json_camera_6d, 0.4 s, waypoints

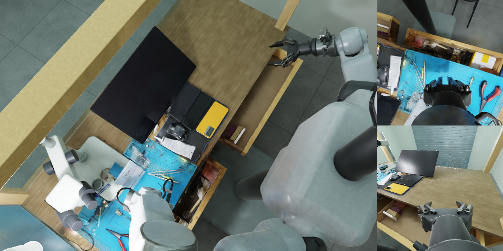R 355 -309 1112, -80 2 60, 21 -93 30, 89. L -121 292 971, 2 24 97, -27 94 -23, 20. Camera 1059, 0 -29 -96
{"right": {"position": [0.355, -0.309, 1.112], "rotation": [-0.568, -0.361, -0.740, 0.205, -0.932, 0.298], "gripper": 0.089}, "left": {"position": [-0.121, 0.292, 0.971], "rotation": [0.964, 0.252, -0.086, -0.266, 0.936, -0.231], "gripper": 0.020}}

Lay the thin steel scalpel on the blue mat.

{"right": {"position": [0.355, -0.309, 1.112], "rotation": [-0.568, -0.361, -0.740, 0.205, -0.932, 0.298], "gripper": 0.089}, "left": {"position": [-0.076, 0.240, 0.980], "rotation": [0.964, 0.255, -0.081, -0.267, 0.930, -0.252], "gripper": 0.019}}
